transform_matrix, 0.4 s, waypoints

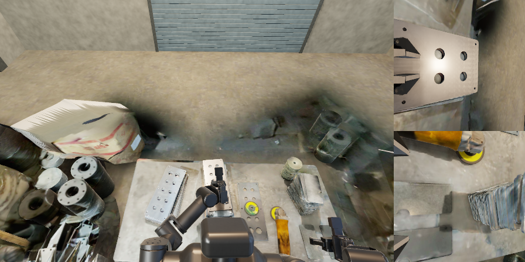R 183 -546 115, 42 0 -91, 0 -100 0, 106. L 517 -32 68, 68 6 -73, 11 -99 2, 25. Camera -83 76 1264, 65 2 -76, 2 -100 0
right matrix: 0.905 -0.005 0.424 0.183 -0.005 -1.000 -0.001 -0.546 0.424 -0.001 -0.906 0.115; gripper: 0.106
left matrix: 0.723 0.111 0.682 0.517 0.092 -0.994 0.064 -0.032 0.684 0.016 -0.729 0.068; gripper: 0.025

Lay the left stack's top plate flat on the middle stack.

right matrix: 0.905 -0.005 0.425 0.183 -0.004 -1.000 -0.002 -0.546 0.425 0.000 -0.905 0.114; gripper: 0.107
left matrix: 0.729 0.098 0.677 0.514 0.075 -0.995 0.063 -0.034 0.680 0.005 -0.733 0.064; gripper: 0.000
